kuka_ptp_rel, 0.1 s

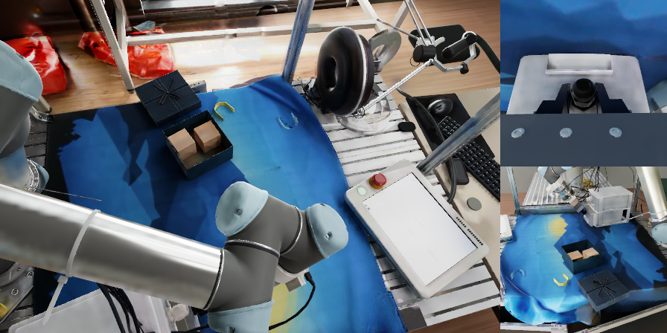R joints -26 -63 80 -76 -111 -31, 437 -221 77, -59 -11 -80, 19 -98 0, 25. Camera 478 -272 815, 17 43 -89, 97 -24 7

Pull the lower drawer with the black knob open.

PTP_REL {A1 1.07, A2 2.77, A3 -4.45, A4 2.02, A5 0.57, A6 0.96}
GRIP(0.0)
